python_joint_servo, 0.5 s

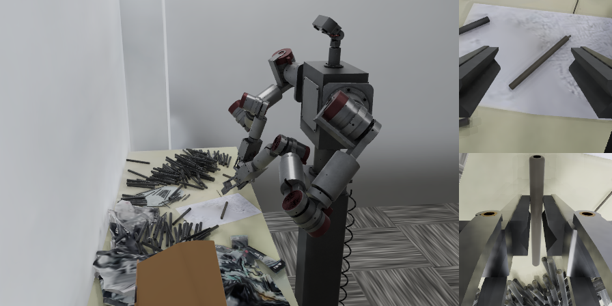R joints 156 -101 -135 -82 27 135 -55, 279 -155 53, 26 -23 -94, 82 57 8, 10. L joints 51 62 -24 -128 -21 71 -40, 338 104 121, 37 -61 -71, -86 -52 0, 58. Camera 516 1714 856, -10 -93 -34, -99 11 0
right.servo_j([2.714, -1.768, -2.364, -1.427, 0.475, 2.359, -0.954])
right.gripper.move(0.010)
left.servo_j([0.894, 1.090, -0.413, -2.230, -0.373, 1.247, -0.699])
left.gripper.move(0.058)

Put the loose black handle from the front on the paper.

right.servo_j([2.733, -1.805, -2.276, -1.382, 0.417, 2.362, -0.825])
right.gripper.move(0.000)
left.gripper.move(0.060)
